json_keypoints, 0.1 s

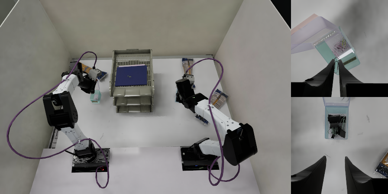R 308 -227 141, 71 -13 -69, -17 -99 1, 29. L 390 331 95, 37 -27 -89, -59 -81 0, 7. Camera -169 -6 968, 50 0 -86, -2 -100 -1
{"right": {"points": [222.6, -211.8, 224.0, 312.4, -203.3, 141.1, 303.9, -251.6, 141.6]}, "left": {"points": [345.3, 363.7, 201.2, 382.4, 320.4, 94.7, 398.0, 342.0, 94.7]}}

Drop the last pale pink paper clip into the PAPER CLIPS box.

{"right": {"points": [222.8, -211.8, 223.8, 312.6, -203.4, 141.0, 304.2, -251.5, 141.4]}, "left": {"points": [345.3, 363.8, 201.1, 378.3, 315.0, 94.7, 401.8, 347.5, 94.7]}}
